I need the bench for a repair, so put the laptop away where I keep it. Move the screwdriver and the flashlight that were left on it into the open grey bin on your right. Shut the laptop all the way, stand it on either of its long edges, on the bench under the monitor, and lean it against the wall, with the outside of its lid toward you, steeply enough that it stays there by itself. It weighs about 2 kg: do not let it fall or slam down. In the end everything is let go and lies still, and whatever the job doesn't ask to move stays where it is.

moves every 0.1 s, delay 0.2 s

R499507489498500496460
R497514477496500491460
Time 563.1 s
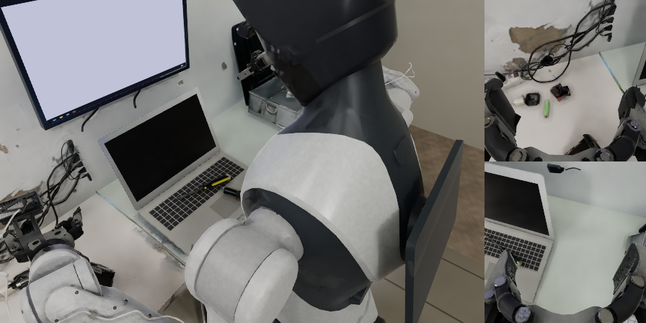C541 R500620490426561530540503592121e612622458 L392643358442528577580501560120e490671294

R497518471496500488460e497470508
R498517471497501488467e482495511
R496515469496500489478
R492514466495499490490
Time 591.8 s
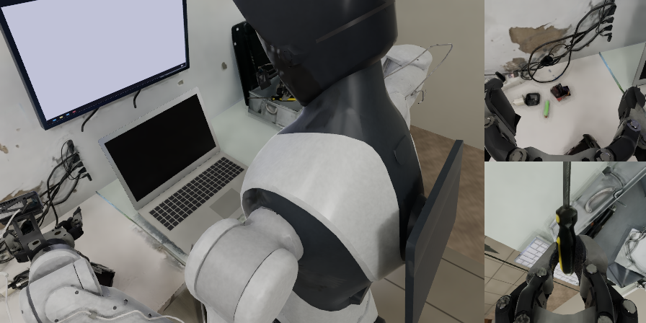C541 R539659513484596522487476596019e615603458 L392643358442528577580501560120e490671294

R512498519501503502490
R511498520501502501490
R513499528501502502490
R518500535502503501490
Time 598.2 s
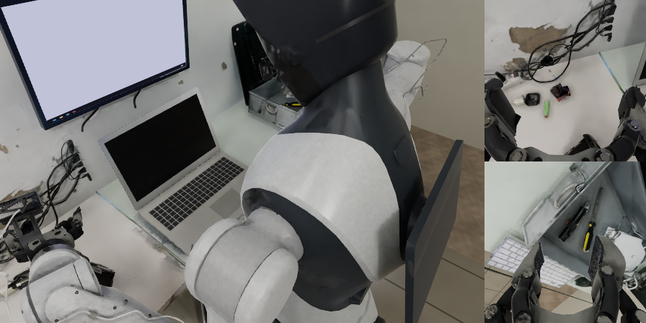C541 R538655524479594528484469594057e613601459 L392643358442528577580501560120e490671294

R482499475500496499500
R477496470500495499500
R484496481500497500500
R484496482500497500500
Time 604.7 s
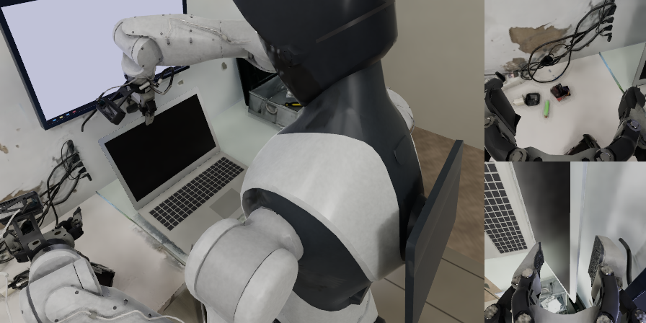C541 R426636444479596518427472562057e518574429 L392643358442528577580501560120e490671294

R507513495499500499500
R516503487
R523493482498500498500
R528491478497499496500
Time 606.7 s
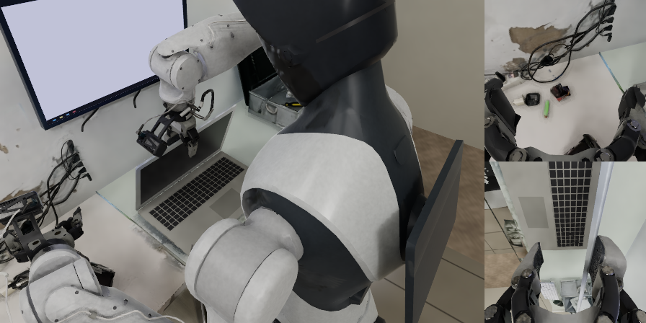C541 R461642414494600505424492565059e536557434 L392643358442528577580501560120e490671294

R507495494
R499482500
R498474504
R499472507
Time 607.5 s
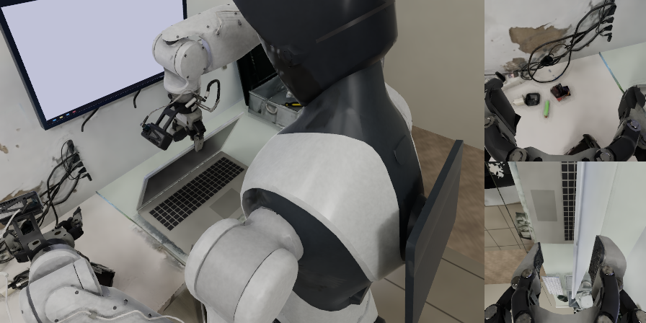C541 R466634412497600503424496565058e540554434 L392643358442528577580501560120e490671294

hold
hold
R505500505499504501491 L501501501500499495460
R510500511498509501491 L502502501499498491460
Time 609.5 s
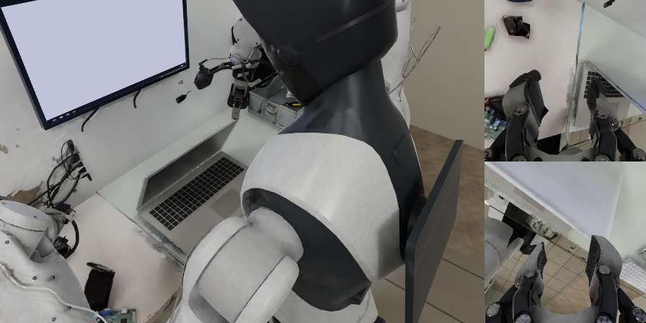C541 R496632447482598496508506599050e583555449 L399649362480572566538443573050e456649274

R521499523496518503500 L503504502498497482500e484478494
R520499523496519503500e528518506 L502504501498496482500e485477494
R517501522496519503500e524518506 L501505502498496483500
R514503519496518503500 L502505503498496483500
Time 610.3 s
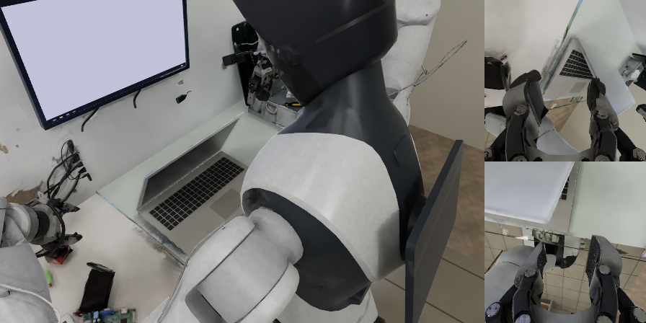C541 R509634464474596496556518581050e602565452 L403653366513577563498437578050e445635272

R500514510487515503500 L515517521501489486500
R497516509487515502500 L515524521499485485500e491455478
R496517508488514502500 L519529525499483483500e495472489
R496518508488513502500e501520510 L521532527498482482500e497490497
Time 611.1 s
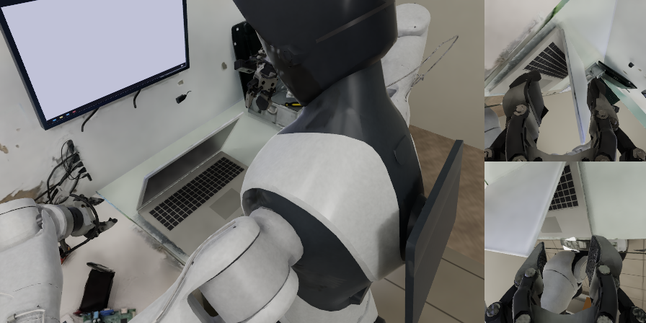C541 R508644471463591479578542546050e605578458 L413664382520567571454442568050e441625269

R497512505492510502500 L514515517501493492500
R495514505490512502500 L515516523502490490500
R497512505492509501500 L516514519501494492500
R497513505491509501500 L509506508500498497500e496494502
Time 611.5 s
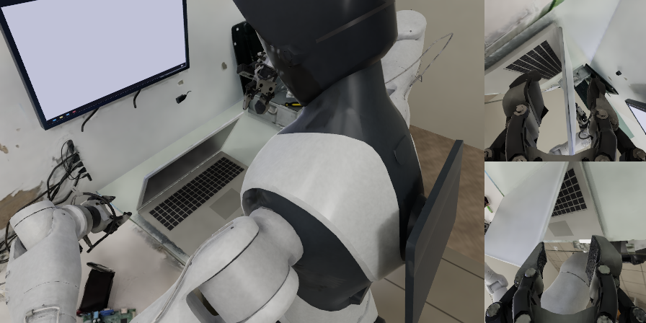C541 R506649473456586474583550526050e605583460 L419671392519562576435450558050e442628271

R495515506489513502500 L501500502e493485498
R496519508487515502500 L499501498
R495519507487514502500
R495519508487514502500
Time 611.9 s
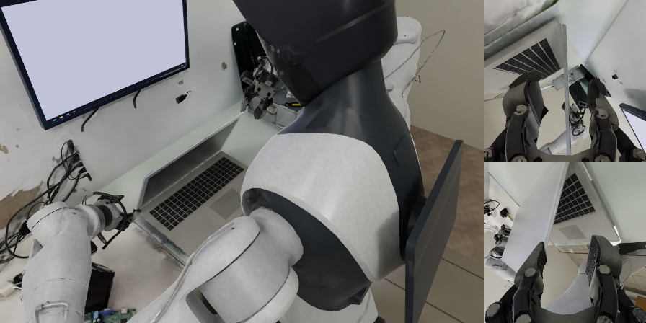C541 R504655475449580469584555505050e605587461 L421673394519562576433452556050e441629272

R495519507487515502500 Le496490499
R494520507488515502500 Le495488499
R493520506488514502500
R492520504488513502500
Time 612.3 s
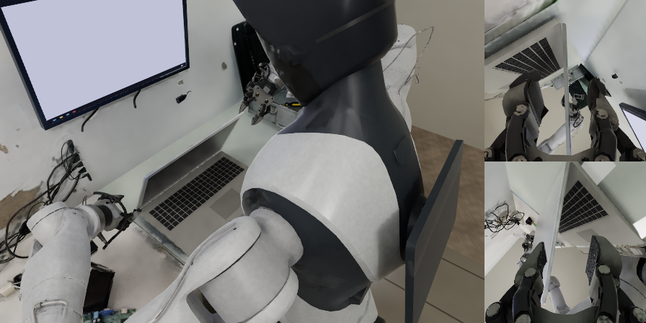C541 R501661478441574467581556481050e605592463 L421673394520562576433452556050e440627272

R492518503490511501500
R494516502492509500500
R496509501496504500500 Le495489500
R497507501497503500500 Le495488500
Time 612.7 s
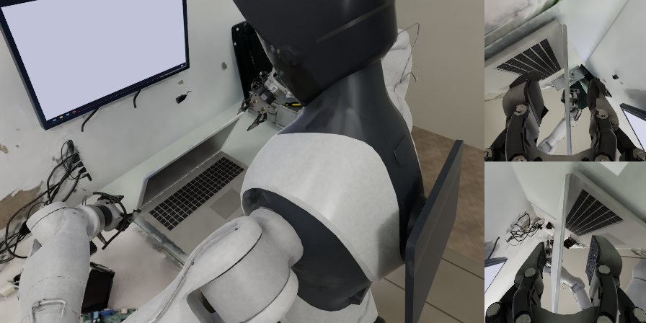C541 R498668479433566467573553457050e603595464 L421673394520562576433452557050e440625272

R495506501496504501500
R496507501496505501500
R497507501497504500500
R497506500497504500500
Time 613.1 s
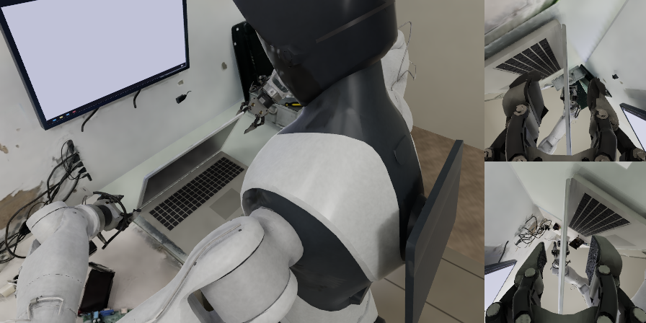C541 R496671479430564467570551450050e601595465 L421673394519562576433451556050e439623272

R497506501497504500500
R496505501497503501500 Le497491500
R498503500 Le497492500
hold
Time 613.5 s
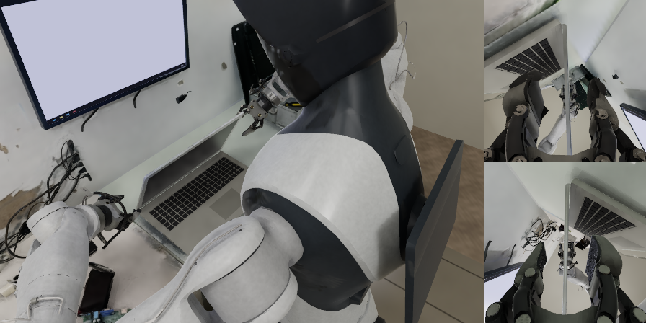C541 R495673480428562468567549445050e600596465 L421673394520562576433452556050e439623272

hold
hold
hold
hold
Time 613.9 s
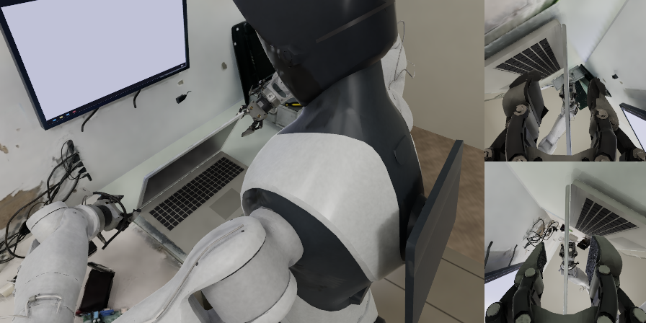C541 R494673479428562468567549444050e600596465 L421673394520562576433452557050e438621272

hold
hold
R495500495500501500500 L505500507
R490499489 L511500513500501499500
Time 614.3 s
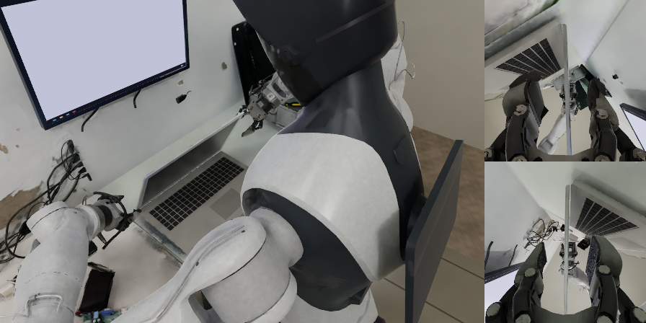C541 R495673479428562468567549444050e600596465 L421673394520562576433452557050e438622273

R487499484 L516500517
R488500485 L514500515
R490500487 L511500512
R492500490 L509500510
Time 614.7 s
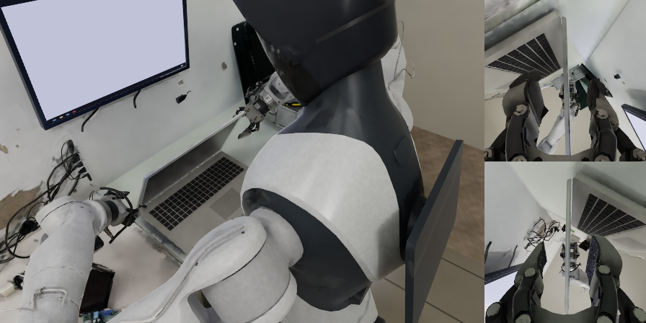C541 R490673475427561469566549443050e599596466 L425673399520562576433452557050e437623275

R494500492 L507500508
R495500493 L507499507e497497504
R495500494 L506499506e497496503
R495500494 L505500505
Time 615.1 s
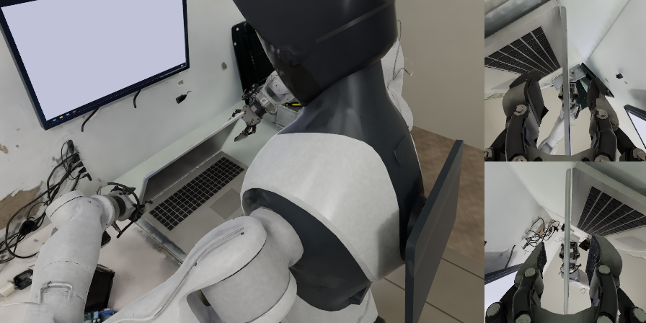C541 R488673472428562469566549443050e597595466 L428673402521562576433452557050e437624277

R496501495e500503500 L504501504
R497500496e501503500 L505500504
R498500496 L504500504
R499501497500500499460 L503500504501500500460
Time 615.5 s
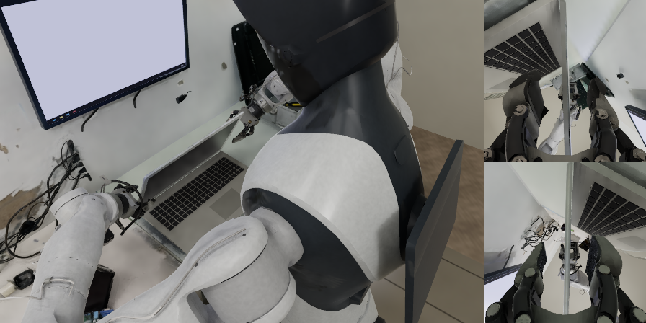C541 R486673470427562469566550444050e597595466 L429673403520562576433452557050e436623278

R499501498500500499460 L502500502501500500460
R499500499500500500462 L502500501500501500462
R500500499500500500481 L502501500500501500482
L501501500500500500495
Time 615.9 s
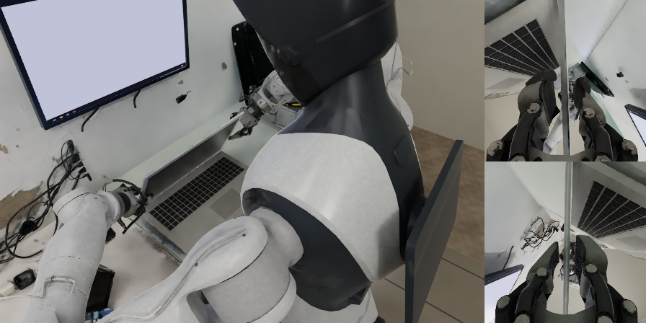C541 R486673470428562469566549443012e597596466 L430673404520561576433452556012e436624279

L501501500500500500495
L501500500500500500495
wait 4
R501494498502500503496 L502494499502500503495
R502487497504500505496 L503487498504500506495
R498475498507500510496 L500475499508501510495
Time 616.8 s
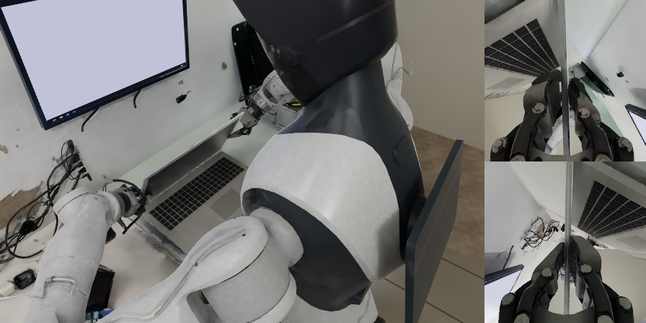C541 R486672470427562470566551444005e599596466 L430673404519561577434450556006e436623277

R493466501511500514496 L495466501512500513495
R490460502512500517496 L492460503514499514494
R490459501512500517496 L493459502515500515494
R489461502512500517496 L491461502515500515494
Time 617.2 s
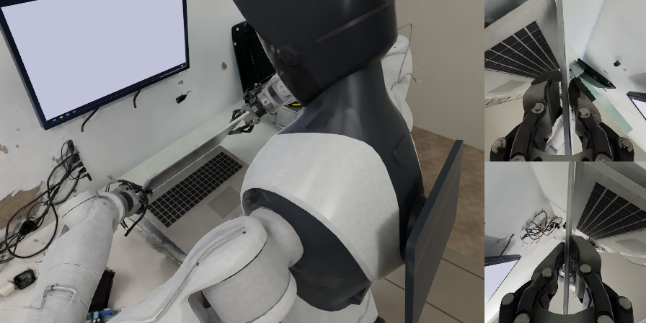C541 R486664469419554477558566453004e606600463 L430664403510554584443434549007e438621272

R487462504512500517496 L490462504514500515494
R487464504513500517496 L490464504514500515494
R488466503513500517496 L491465503515500515494
R491470501512500517496 L493468501515500515494
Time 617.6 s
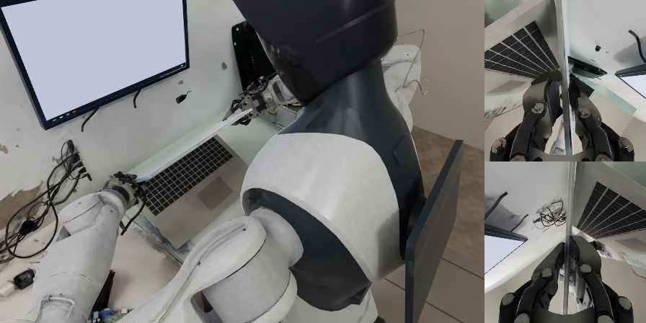C541 R482652469409540485542584466004e612604460 L426653404500539592459416536007e440618267

R492472501512500517496 L495470500514500515494
R493476499512500517496 L496474500514500515494
R494479498512499516496 L496477499514500515494e505505495
R495484498512499516496 L497482498514500515494
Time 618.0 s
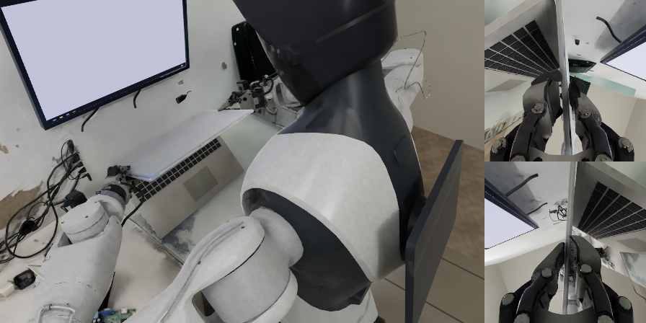C541 R479643469403521490522596482004e613606459 L424644403494521597478405519007e442617264

R495486497513499516496 L497485498514500515494
R496490497513500515496e490500506 L497488498514500515494
R496492497512500515496e487500507 L497491498513500515494
R490493502509499513496 L492492503511499511494
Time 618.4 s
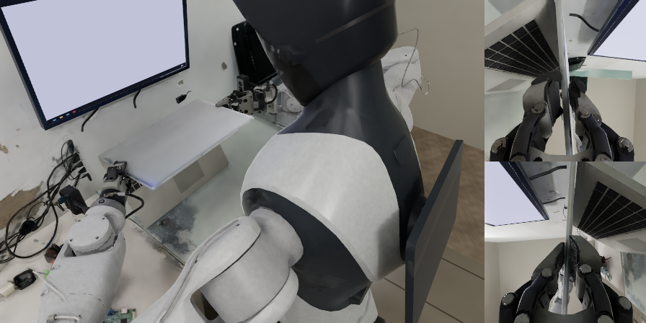C541 R478640468400502492502600500004e610605461 L423640402491502600499400502007e443620263

R484494507507499510496 L486493507509499509494
R482494508508499509496 L483493509508500508494
R482494507508499509496 L483493508508500508493
R479493510505499507496 L480492511507499507494
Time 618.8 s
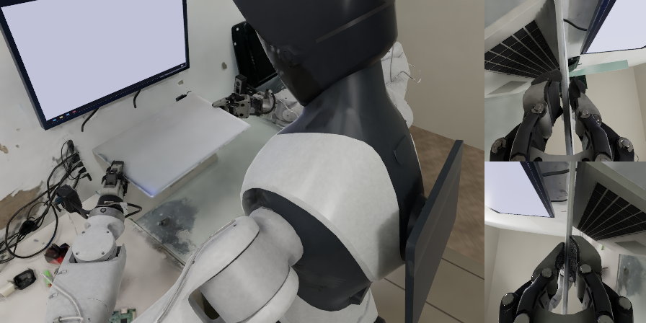C541 R473640470401489491488599511004e601603465 L419640403491490599512401491007e443624267

R476492513503499505496e475507507 L477491514505499504494
R476491513502499504496e480510505 L476490515503500503493
R478490512501499504496 L478489514503500502493
R481489510501499503496 L481488512503499502493e498510514
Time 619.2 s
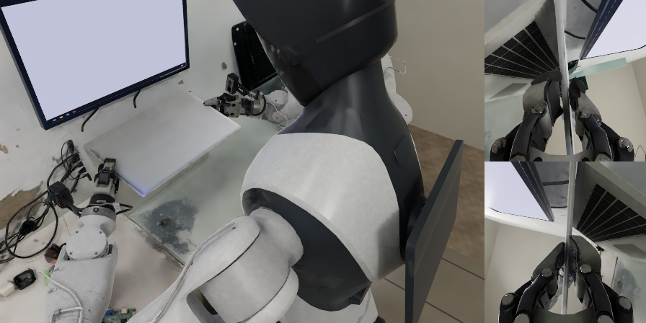C541 R466641475402485489484598515005e591604468 L412641408492486599517402487007e441629272

R487488505501500503496 L487487508502499502493e500508509
R489488504501500503496e496507501 L489487506
R489489503501499503496e497510500 L489488505503500501493
R491488504501499503496 L490487506503500501493
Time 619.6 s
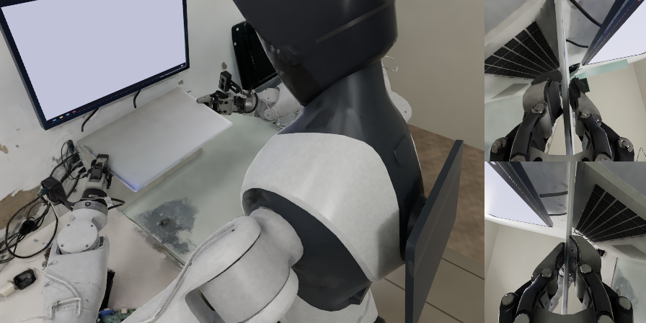C541 R460641479402486490484598515004e586606469 L407641411491486599517402488007e441632277

R494488502501499503496 L493487504503500501493
R493488502501499503496 L493487504503499502493
R492488502501500503496 L492487504503499502494
R492488502501500503496 L491487504503499502494
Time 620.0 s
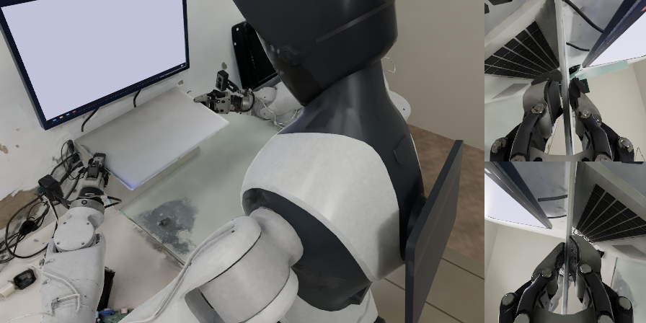C541 R459641480402486489484598515004e585608469 L405641413492486599517402487007e440633279

R492487502501499503496e497507500 L491486504503500501493
R493487501501499503496e499509500 L493486504503500501493
R496488500501500504496 L496486502503500502493
R498489500500500504496 L498487502503500502493
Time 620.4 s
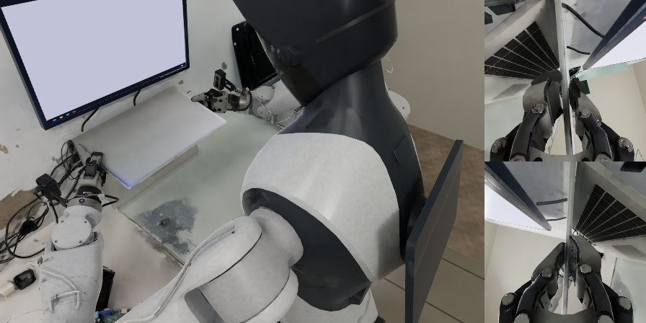C541 R456641481402486489484598515004e583609470 L403641414491486599517402487007e440633280

R498488500500499503496 L498487502503500501494
R498487500501499503496 L498486501503500501494
R497486499501500503496 L498486501503500501494
R498489499501500503496 L498489501
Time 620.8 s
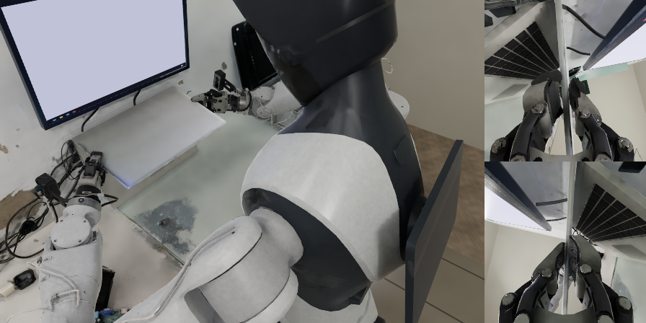C541 R456641482402485489484598515004e583610469 L402641414491485599517402487007e440633281

R499493499 L499493500
R499497499 L500497500
hold
hold
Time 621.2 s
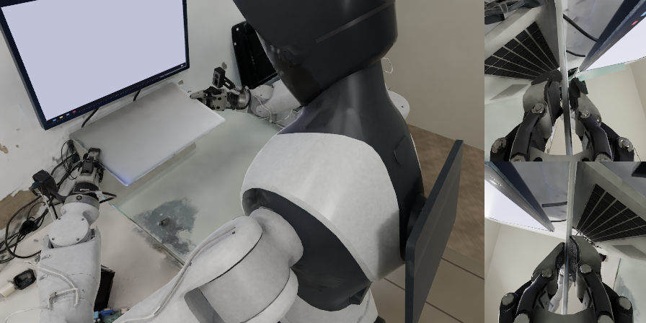C541 R456639482402483489482597516004e583610470 L402638414491483598518403485007e439633281

R499499500 L499499501
R497499501 L498499502
R497500502 L497500503
R497500502 L497501503
R497501502 L497501503
R497501502 L497501503
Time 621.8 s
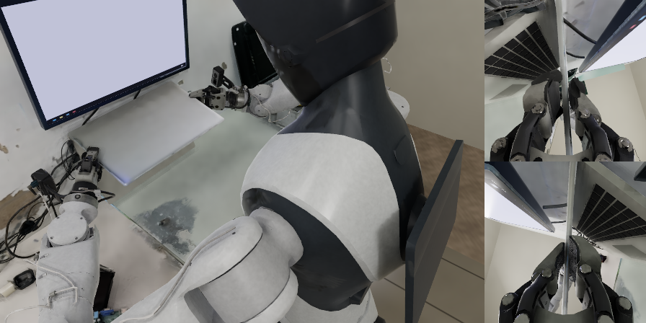C541 R455638482402483489481597516004e582610470 L401638415491483598518403485007e439633282

R497502502e500508499 L498501503
R497502502e500509499 L498501503
R498502503 L498501503
R500500500500500500496 L500500500
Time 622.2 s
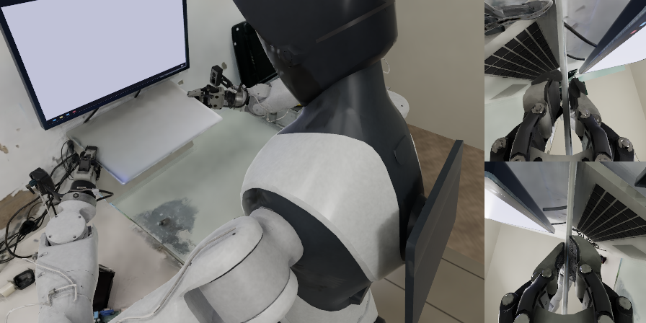C541 R454638483402482488481597516004e581611470 L399638416491483598518403485007e439634283

hold
R501500500 L500500499
R502500501
R502501501
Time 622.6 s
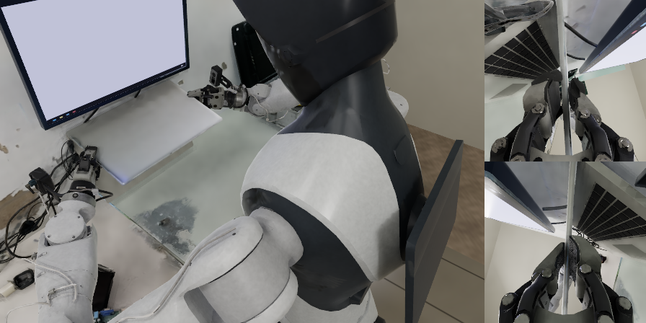C541 R453638483402482488480597517004e582612469 L399638416492483598518403485007e439634283

R501505502 L500505500
R501508502 L500508500
R501510502 L500510500
R501511501 L500511500
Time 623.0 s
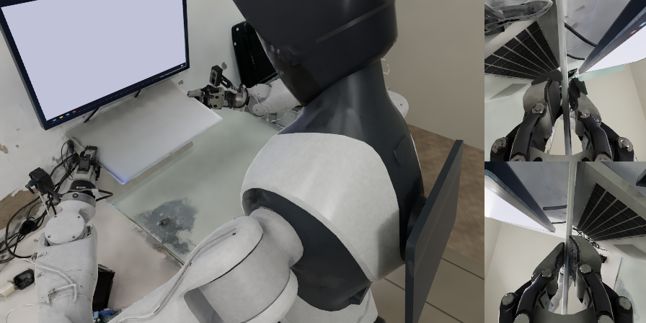C541 R454638483402482488480597517004e582612469 L400638416492483598518403484007e439634283

R501508501 L500508500
R501508501 L500508500
R501509501e502510499 L500509499
R501510501e502511498 L500510499
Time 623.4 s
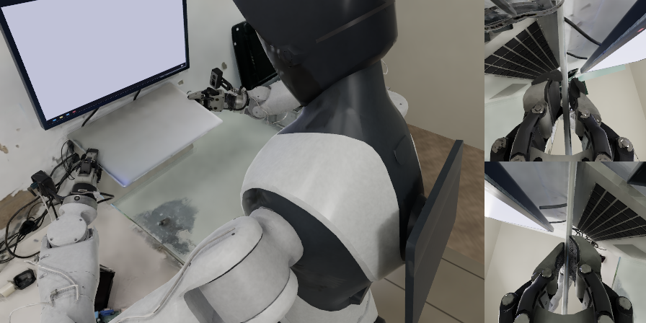C541 R454640483402482488480596517004e581614469 L400640416492482598518403484007e439635284

R502509502 L500509500
R502508502 L500507501
R501508502 L500508500
R501507502 L500508500
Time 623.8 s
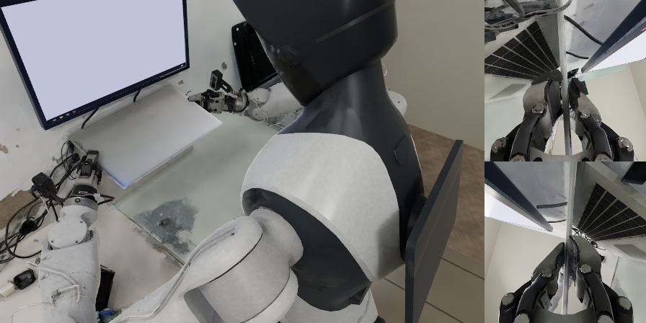C541 R454642483403481488479596517004e581616469 L399641416492482598518403483007e440635284

R501507502 L500508500
R502507501 L501508500
R502507501 L501508499
R502507501 L501507499
R501506501 L500507500
R501506501 L500506500
R501506501 L501506500
R501505501 L501505500
R501505501500500499536 L500505500499500500534
R501505501500500499536 L500505500499500500534
R501505501500500498528 L500503499499500500527
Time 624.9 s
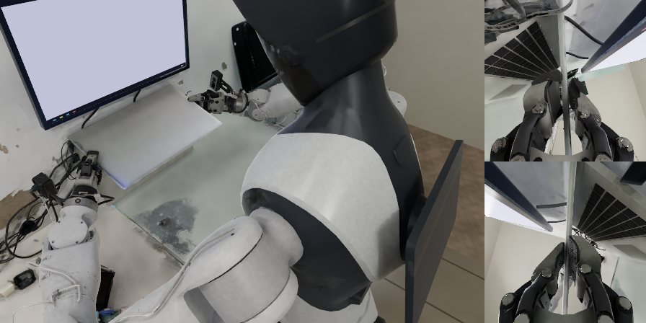C541 R453642483403481488479596517008e581616469 L399642416492482598518403483010e440636285

R501504501500500499509 L499500499500500500508
R501503501
R501502501
hold
